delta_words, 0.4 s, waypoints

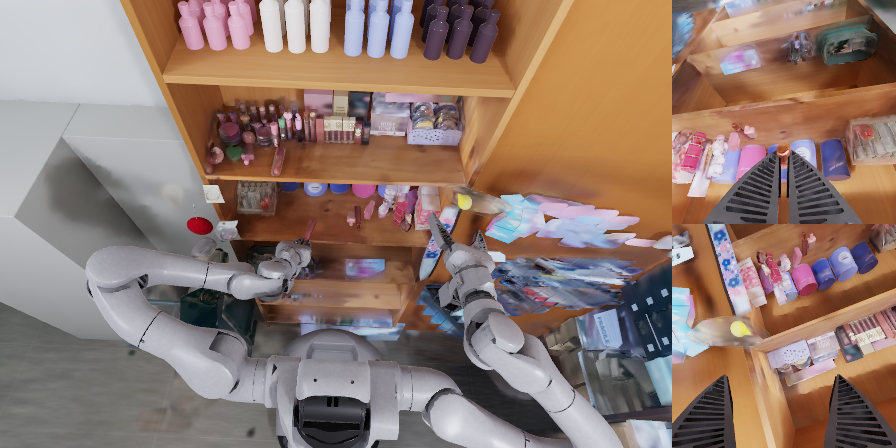R 307 779 474, 7 36 93, -93 -32 19, 119. L -84 1087 592, 18 68 71, -97 -1 26, 8. Camera 1270, 2 85 52, 100 -2 0

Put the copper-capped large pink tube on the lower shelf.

R close 1 L right 11 down 118 away 106 tipaway 1 close 5
